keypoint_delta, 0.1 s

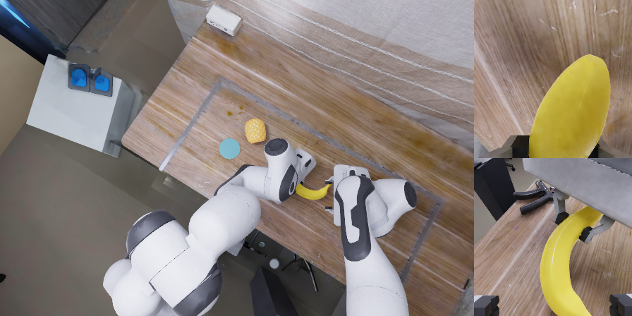R 309 1006 29, -49 87 2, 6 2 100, 77. L 210 1055 63, 37 86 -35, 69 0 72, 31. Camera 1181, -1 99 16, 100 1 0

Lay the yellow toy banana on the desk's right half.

R483523498497499504500497503 L500500500478500477521500523
